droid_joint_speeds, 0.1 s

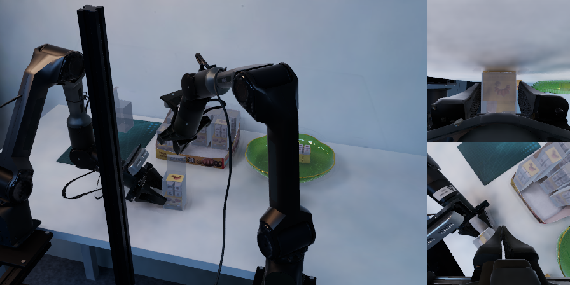R joints 45 101 -71 3 38 -11, 288 13 132, 23 32 -92, 82 -58 0, 0. L joints -15 124 -33 72 -65 -3, 226 33 30, 4 -90 -44, 100 5 -1, 47. Camera -732 -358 803, 82 23 -52, 26 -96 0

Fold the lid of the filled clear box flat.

[0.16, -0.16, 0.23, -0.10, -0.06, 0.22, 1.00, 0.00, 0.00, 0.00, 0.00, 0.00, 0.00, 0.63]
